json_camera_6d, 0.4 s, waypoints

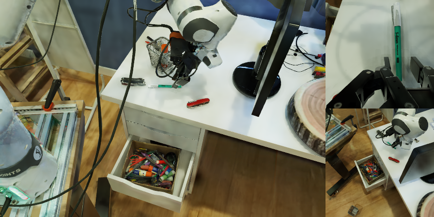R 49 -104 1000, -43 57 70, 3 -77 64, 36. Camera 749, 0 -62 -78
{"arm": {"position": [0.049, -0.104, 1.000], "rotation": [-0.903, -0.295, -0.313, 0.029, -0.767, 0.641], "gripper": 0.036}}

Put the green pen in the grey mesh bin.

{"arm": {"position": [0.051, -0.092, 1.017], "rotation": [-0.906, -0.282, -0.316, 0.029, -0.786, 0.618], "gripper": 0.033}}
